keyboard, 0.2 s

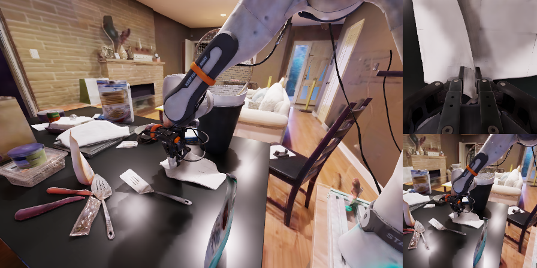R -91 377 542, 0 100 -1, 86 0 -51, 18. Camera 431, 2 41 91, 100 -4 0

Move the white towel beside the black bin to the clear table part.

> x18
